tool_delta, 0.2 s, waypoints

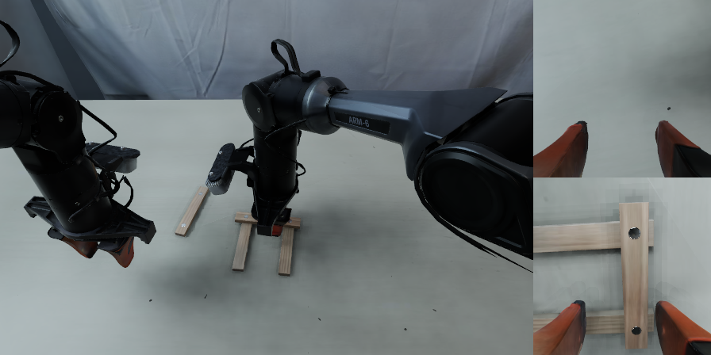R 10 461 364, 1 100 -1, 21 1 98, 43. L -217 414 269, 0 100 -2, 97 0 -25, 44. Camera 497, -1 71 70, 100 1 0

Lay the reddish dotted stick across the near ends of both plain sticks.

R469489485500501517501 L511504501500500500501
